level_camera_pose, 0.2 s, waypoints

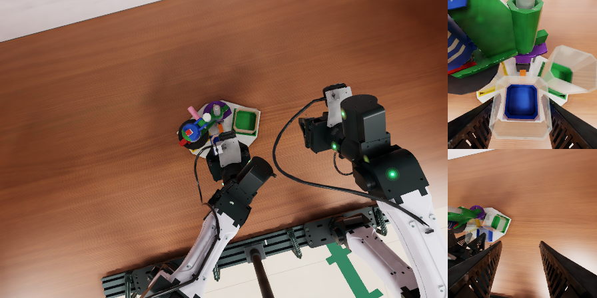R 208 687 98, -26 85 46, 96 16 24, 60. L 5 824 45, -18 69 70, 97 -1 26, 64. Camera 888, 0 100 4, 100 0 0
R552672274474585546596516524060 L501706261482569570597499526064

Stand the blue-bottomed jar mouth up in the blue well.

L502707261482570569597500525053
